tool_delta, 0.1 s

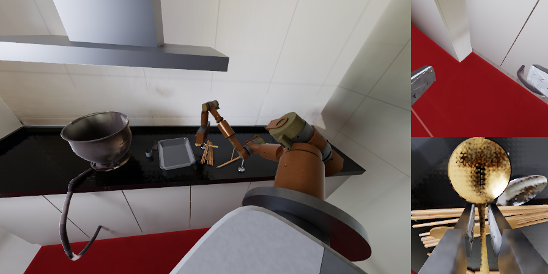R 25 619 752, 0 100 1, 28 -1 96, 11. L -747 769 36, -54 65 53, 68 -3 73, 84. Base. Head -47 38. Camera 681, 4 59 81, 100 -7 0

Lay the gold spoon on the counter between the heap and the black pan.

R494501502501500503489 B500500501
